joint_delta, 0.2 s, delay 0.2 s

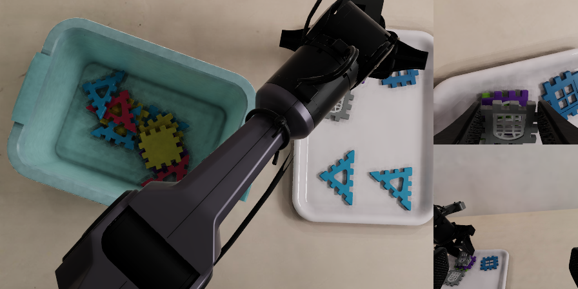R joints -3 -1 0 5 12 2, 188 -281 225, 99 11 -12, 9 -99 -12, 100. L joints -44 149 -135 -7 59 -30, 427 -110 42, 20 -31 -93, -18 -94 27, 45. Camera 264 103 729, 5 -6 -100, 3 -100 7

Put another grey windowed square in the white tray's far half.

L500500502500499500532
